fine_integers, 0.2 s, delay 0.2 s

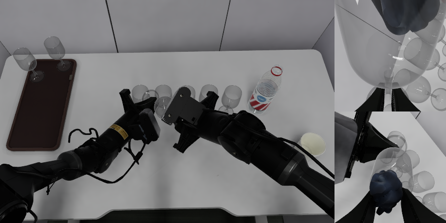R 302 -26 266, 53 43 -73, 80 -55 25, 26. L 382 43 191, 79 -55 -26, -49 -32 -81, 7. Camera -4 1 866, 47 0 -88, 0 -100 0
30222,-2640,26602,-24363,-14313,-11007,2633,38200,4328,19144,-16168,16753,-17418,687

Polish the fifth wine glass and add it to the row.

30150,-2791,25744,-24380,-14280,-11064,0,38197,4359,19214,-16257,16640,-17446,0
